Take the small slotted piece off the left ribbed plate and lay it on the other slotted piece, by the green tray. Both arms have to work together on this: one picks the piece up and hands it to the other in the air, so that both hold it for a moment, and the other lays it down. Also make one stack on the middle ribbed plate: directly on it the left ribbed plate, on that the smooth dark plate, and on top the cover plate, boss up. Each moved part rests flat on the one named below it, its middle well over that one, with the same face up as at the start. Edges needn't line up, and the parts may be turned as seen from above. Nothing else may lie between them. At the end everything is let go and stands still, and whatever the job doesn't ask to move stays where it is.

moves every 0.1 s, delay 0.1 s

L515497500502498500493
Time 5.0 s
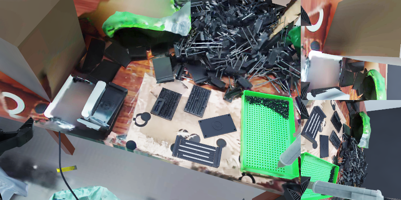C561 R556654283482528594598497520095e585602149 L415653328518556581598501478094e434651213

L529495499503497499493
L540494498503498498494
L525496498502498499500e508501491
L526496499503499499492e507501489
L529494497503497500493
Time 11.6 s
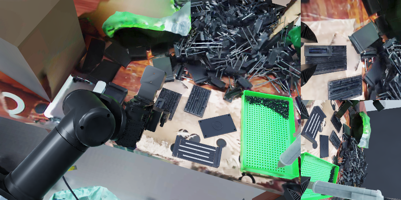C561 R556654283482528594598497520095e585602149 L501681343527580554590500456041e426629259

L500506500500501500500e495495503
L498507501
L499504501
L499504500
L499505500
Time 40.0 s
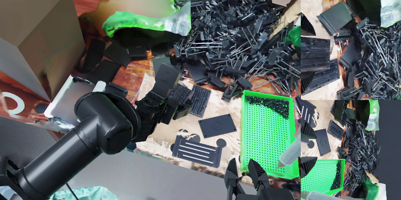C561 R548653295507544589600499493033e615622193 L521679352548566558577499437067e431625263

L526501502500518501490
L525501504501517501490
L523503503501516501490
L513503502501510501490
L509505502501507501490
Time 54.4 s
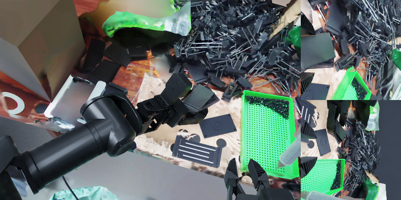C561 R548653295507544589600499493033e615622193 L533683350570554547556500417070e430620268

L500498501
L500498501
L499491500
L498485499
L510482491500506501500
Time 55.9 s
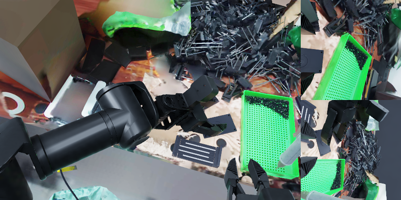C561 R548653295507544589600499493033e615622193 L547678335576561523529500404070e436613273

L507498496500503501500
L506498496500503501500
L506498496e504503499
L506499497501503500500e504503499
L508498495500503500500
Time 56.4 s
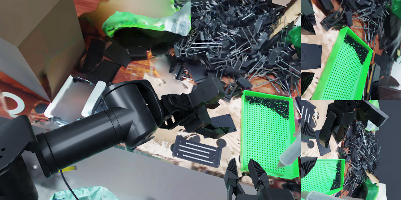C561 R548653295507544589600499493033e615622193 L549679333576562519524500403070e438612274

L505498497
L503497500
L502497500
L502497500
L502498500
L502498500
L502498500
L501498500
L501498500
hold
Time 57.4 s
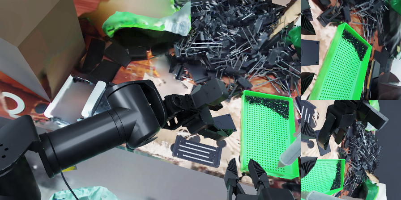C561 R548653295507544589600499493033e615622193 L550678332576562518523500403070e439613273

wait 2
L501513501
L501526501
L499528498
L498519498
L499507500499501500475
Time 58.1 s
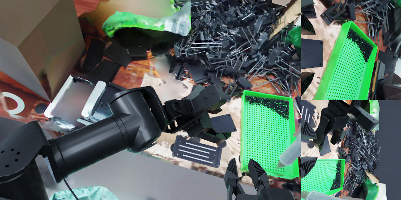C561 R548653295507544589600499493033e615622193 L551685333576562519523501403070e442615272

L499504499499501500475
L499503500500500500481
L498503500500500501489
L498503500500500501488
L498503499500500501488
L497498499
L496493499
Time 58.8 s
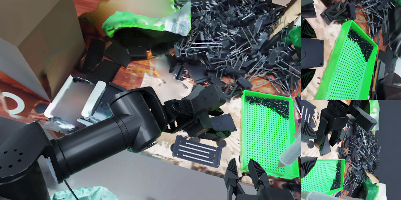C561 R548653295507544589600499493033e615622193 L550686333576562518522500403057e440614273

L493476499
L493461499
L497469501e487494502
L501487500e496502499
L502499497
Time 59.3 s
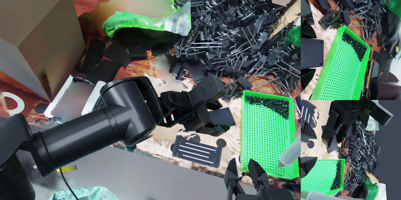C561 R548653295507544589600499493033e615622193 L548676332576563518523501403057e436612274

hold
L501498500
L501498500
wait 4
L494499514500495500490
L489499528500490500490
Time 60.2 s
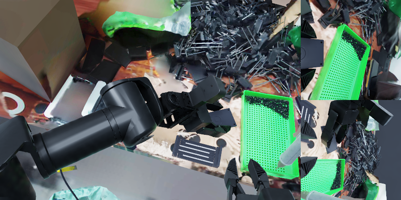C561 R548653295507544589600499493033e615622193 L547675336575562521527500404057e436612273

L489500525500492500490
L490501524500492500490
L489501529500490500490
L490500525500492500490
L492504520500493500490
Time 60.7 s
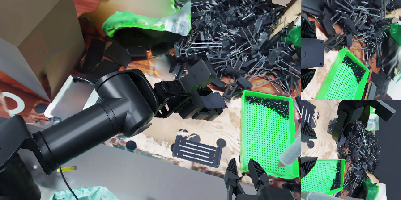C561 R548653295507544589600499493033e615622193 L542675347572562531539500408057e438613274

L493506518500493500490
L494506515499495500490
L495504513500496500490
L496503511500496500490
L497502508
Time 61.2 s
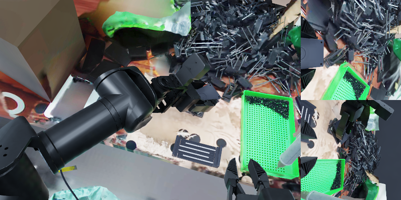C561 R548653295507544589600499493033e615622193 L539678355569562537547500412057e441613274

L498504504
L499505502
L500507500
L500506500
L500506500
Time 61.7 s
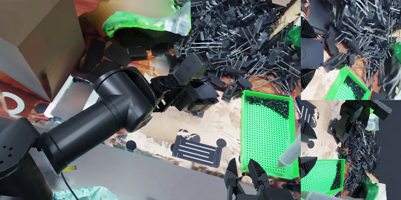C561 R548653295507544589600499493033e615622193 L539680356569562538548500412057e443613273

L499506500
L499505499
L500503500
L499502500
L499502499
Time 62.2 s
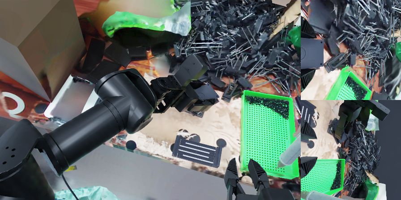C561 R548653295507544589600499493033e615622193 L539681356569562538548500412057e443614273

L499502499
L499502500
L499502500
L499502500
L499502500
hold
L499502500500499500514
L499501500500499500514
L500501499500500500511
L500499500500500500505
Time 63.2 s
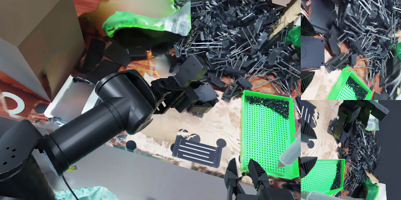C561 R548653295507544589600499493033e615622193 L539681355568562538548500413069e443614273

hold
hold
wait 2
L499492500
L498485499
L494471498
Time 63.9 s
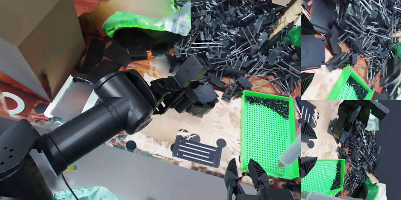C561 R548653295507544589600499493033e615622193 L538678354568563538549500413070e438612273

L490461495
L484458493
L481461489
L477465487
L476466486
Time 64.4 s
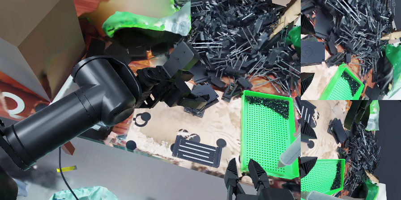C561 R548653295507544589600499493033e615622193 L527660349568563538549500413070e426608273

L486479492
L498492498e496503497
L502499499e502505498
L503499498
L502499499
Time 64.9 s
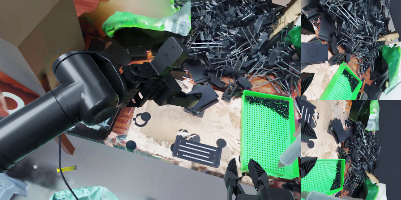C561 R548653295507544589600499493033e615622193 L525657348568562538549500413070e420607272

L502500499
hold
hold
hold
hold
hold
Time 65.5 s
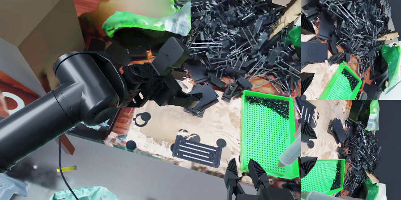C561 R548653295507544589600499493033e615622193 L525657348568562538549500413070e421607272

hold
hold
hold
hold
hold
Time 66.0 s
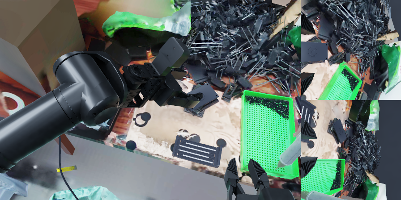C561 R548653295507544589600499493033e615622193 L525657348568562538549500413070e421607272

hold
hold
hold
hold
hold
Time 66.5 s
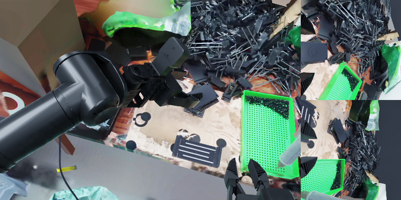C561 R548653295507544589600499493033e615622193 L525657348568562538549500413070e421607272

done
